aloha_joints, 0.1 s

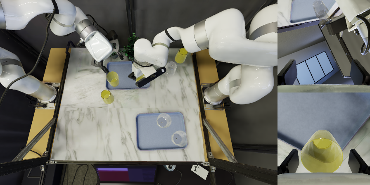R joints -11 11 -54 -1 41 -135, 104 -66 94, 3 1 -100, 57 -82 0, 88. L joints 33 -10 -46 -78 70 -31, 45 54 304, -69 -63 -35, 48 -77 43, 88. Camera -282 -56 872, 33 0 -94, 1 -100 0
[0.569, -0.171, -0.795, -1.367, 1.229, -0.539, 0.99, -0.197, 0.191, -0.942, -0.015, 0.721, -2.363, 0.99]

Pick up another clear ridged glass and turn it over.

[0.569, -0.171, -0.795, -1.367, 1.229, -0.539, 0.99, -0.213, 0.188, -1.000, 0.042, 0.815, -2.420, 1.00]
